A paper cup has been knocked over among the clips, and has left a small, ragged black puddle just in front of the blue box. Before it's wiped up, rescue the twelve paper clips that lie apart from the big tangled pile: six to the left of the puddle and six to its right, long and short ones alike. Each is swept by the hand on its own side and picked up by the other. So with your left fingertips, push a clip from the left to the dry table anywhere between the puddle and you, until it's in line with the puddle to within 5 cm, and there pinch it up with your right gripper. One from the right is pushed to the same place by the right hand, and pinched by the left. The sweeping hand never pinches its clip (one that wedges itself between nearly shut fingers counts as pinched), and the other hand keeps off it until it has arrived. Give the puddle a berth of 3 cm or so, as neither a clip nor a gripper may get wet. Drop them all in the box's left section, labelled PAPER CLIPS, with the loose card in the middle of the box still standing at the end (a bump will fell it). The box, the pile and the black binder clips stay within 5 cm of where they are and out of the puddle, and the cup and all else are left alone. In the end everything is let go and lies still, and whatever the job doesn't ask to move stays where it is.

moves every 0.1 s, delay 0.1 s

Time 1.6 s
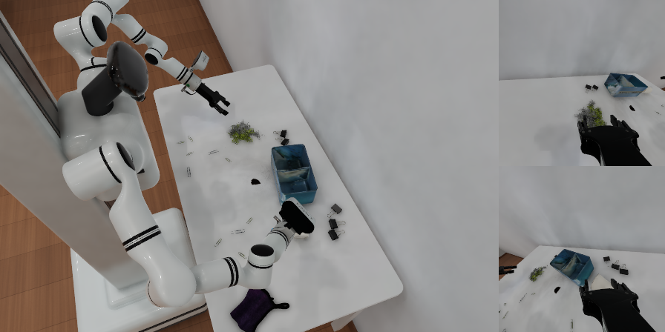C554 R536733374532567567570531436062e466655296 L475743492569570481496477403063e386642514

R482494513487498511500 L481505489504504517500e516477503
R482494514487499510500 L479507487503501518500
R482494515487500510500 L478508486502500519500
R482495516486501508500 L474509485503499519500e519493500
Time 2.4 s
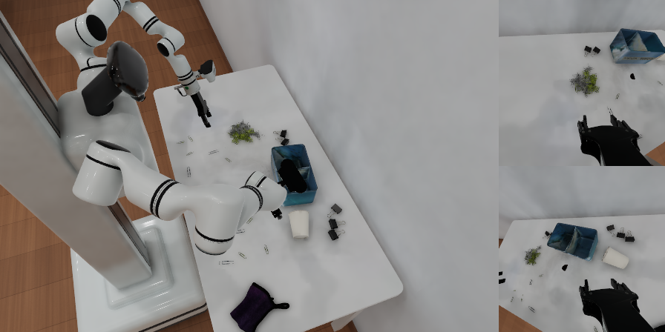C554 R517735382512593534553523418062e489626314 L457748481525596488510485402063e401635515

R473505515490497498500e511504524 L481498478503495514500
R474507513493494493500e506517509 L482496477503493513500
R475511506496493489500 L483496477502493512500
R480509501498494493500 L490497484501497507500
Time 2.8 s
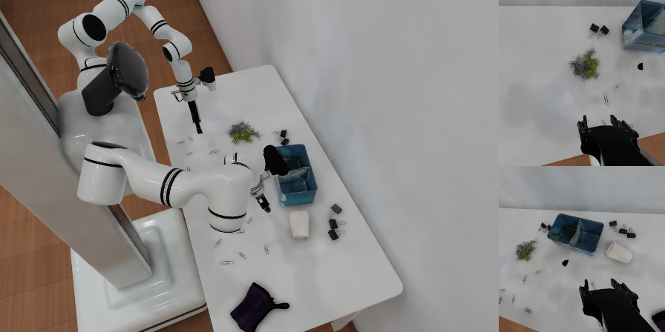C554 R509737386518595526556511418062e492627321 L450747474509599493522491403063e410637513

R486506501501494494500e495525487 L492497487501497505500
R492505498502495492500e491530482 L491496488502495505500
R488508496501496494500 L491496487502496505500
R490506498501497495500 L493497489501497504500
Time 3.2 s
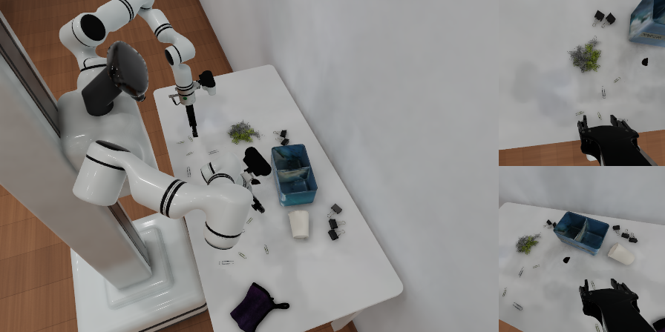C554 R504740385528592528564504423062e490637317 L445746468500600496530496405063e416638510

R494503501501497496500 L494497491500498504500
R494503499501498497500e491518490 L495498492501498503500
R496502499501498497500e491519490 L496498493501497503500
R494504498501499497500 L496498493501498503500
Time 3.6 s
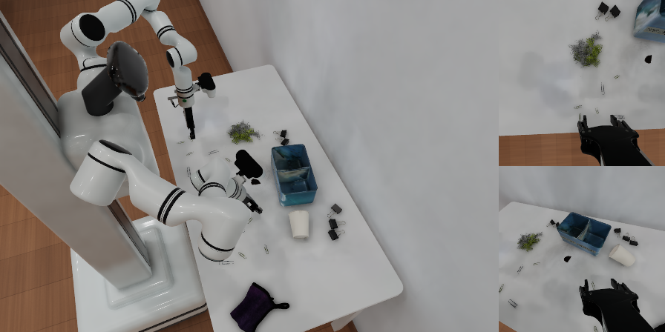C554 R503740386532589531567502426062e487643314 L443745465496600497533499406063e420639508

R495503499500499497500 L495498494501498502500
R496502500 L497498495
R497501500 L499499497
Re497504496
